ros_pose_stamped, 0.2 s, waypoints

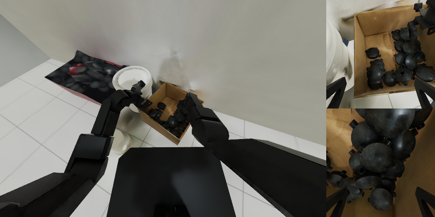R 587 -145 196, -9 11 -99, -46 -89 -5, 99. L 569 140 403, 51 -49 -71, -72 -70 -3, 99. Base. Camera 220 25 866, 51 1 -86, -1 -100 -1
right_pose: {position: {x: 0.5866, y: -0.1450, z: 0.1961}, orientation: {x: -0.970, y: 0.234, z: 0.058, w: 0.041}}
right_gripper: {position: 0.0988}
left_pose: {position: {x: 0.5691, y: 0.1399, z: 0.4032}, orientation: {x: 0.849, y: -0.365, z: 0.357, w: 0.137}}
left_gripper: {position: 0.0993}
base: {forward: 0.0000, left: 0.0000, turn_left: 0.000}

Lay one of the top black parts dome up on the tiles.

right_pose: {position: {x: 0.5895, y: -0.1460, z: 0.1914}, orientation: {x: -0.970, y: 0.234, z: 0.051, w: 0.040}}
left_pose: {position: {x: 0.5695, y: 0.1395, z: 0.3978}, orientation: {x: 0.848, y: -0.365, z: 0.359, w: 0.138}}
base: {forward: -0.0002, left: -0.0001, turn_left: 0.000}
